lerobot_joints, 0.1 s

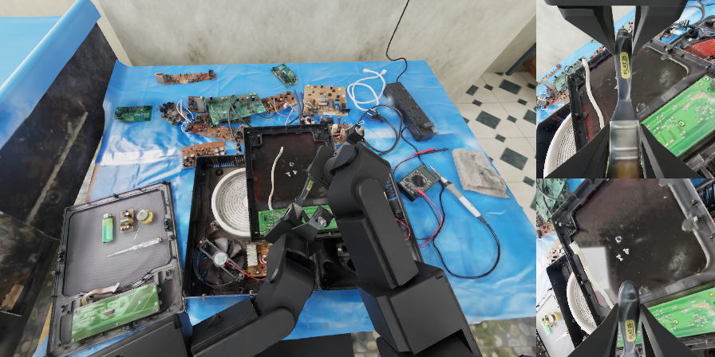R joints -7 1 22 -106 -16 -50 79, 501 -89 197, 43 26 -87, -35 -83 -42, 20. L joints 0 -8 -65 93 -26 40 -44, 422 -41 165, 89 -16 -43, -35 -84 -42, 28. Torso joints 33. Base. Camera 218 26 673, 50 -1 -87, 0 -100 0
{"right_j1.pos": -7.0, "right_j2.pos": 0.8, "right_j3.pos": 22.4, "right_j4.pos": -106.4, "right_j5.pos": -16.3, "right_j6.pos": -50.3, "right_j7.pos": 78.6, "right_grip.pos": 20, "left_j1.pos": -0.1, "left_j2.pos": -7.7, "left_j3.pos": -64.9, "left_j4.pos": 93.0, "left_j5.pos": -26.0, "left_j6.pos": 39.5, "left_j7.pos": -44.3, "left_grip.pos": 28, "t1.pos": 33.1, "forward.pos": 0.0, "left.pos": 0.0, "turn_left.pos": 0.0}

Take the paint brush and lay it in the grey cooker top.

{"right_j1.pos": -7.0, "right_j2.pos": 0.8, "right_j3.pos": 22.4, "right_j4.pos": -106.4, "right_j5.pos": -16.3, "right_j6.pos": -50.3, "right_j7.pos": 78.5, "right_grip.pos": 58, "left_j1.pos": 0.0, "left_j2.pos": -7.8, "left_j3.pos": -64.9, "left_j4.pos": 93.0, "left_j5.pos": -26.0, "left_j6.pos": 39.4, "left_j7.pos": -44.0, "left_grip.pos": 8, "t1.pos": 33.1, "forward.pos": 0.0, "left.pos": 0.0, "turn_left.pos": 0.0}
